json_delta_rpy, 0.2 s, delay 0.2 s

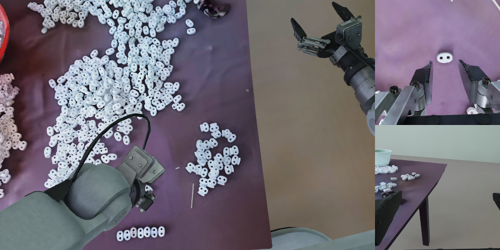R 546 -190 156, 95 18 -24, 19 -98 1, 100. L 262 251 45, 10 -14 -98, -82 -57 0, 29. Camera 135 184 965, 26 -6 -96, -22 -97 0

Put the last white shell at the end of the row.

{"left": {"position": {"x": 1.3, "y": -2.3, "z": -9.7}, "rotation": {"roll": -0.3, "pitch": -0.1, "yaw": 0.1}}}
